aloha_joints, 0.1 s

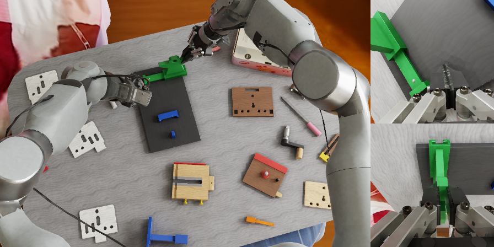R joints -154 -76 72 31 -104 -6 63, 673 -83 121, 1 55 -83, -100 1 0, 10. L joints 155 71 -80 -56 -29 -18 31, 628 37 52, 18 -46 -87, -75 50 -42, 0. Camera 106 63 1254, 31 -9 -95, -26 -97 0
[2.712, 1.241, -1.403, -0.972, -0.515, -0.320, 0.548, 0.00, -2.687, -1.334, 1.249, 0.532, -1.813, -0.097, 1.096, 0.10]

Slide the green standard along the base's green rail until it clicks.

[2.720, 1.242, -1.393, -0.974, -0.510, -0.313, 0.554, 0.01, -2.688, -1.337, 1.249, 0.530, -1.813, -0.096, 1.094, 0.00]
